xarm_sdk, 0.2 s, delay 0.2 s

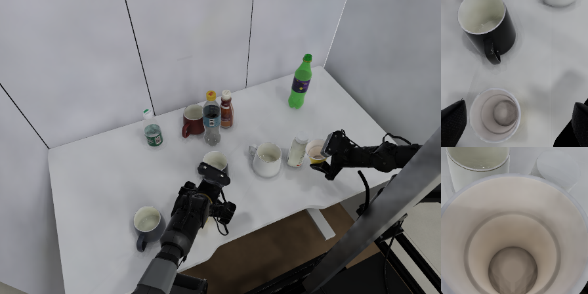R 205 -209 116, 64 31 -71, 60 -78 19, 57. L 182 163 165, 42 -36 -83, -76 -64 -11, 91. Camera -176 293 921, 54 -24 -81, -40 -92 0
right.set_servo_cartesian([204.6, -208.5, 116.3, 164.8, -42.8, 47.8])
right.set_gripper_position(482)
left.set_servo_cartesian([182.2, 163.3, 164.8, -172.3, -32.7, -54.2])
left.set_gripper_position(773)

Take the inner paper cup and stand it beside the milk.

right.set_servo_cartesian([220.1, -260.4, 88.0, 173.1, -42.1, 22.5])
right.set_gripper_position(469)
left.set_servo_cartesian([195.7, 197.1, 135.4, -179.1, -26.2, -32.2])
left.set_gripper_position(755)
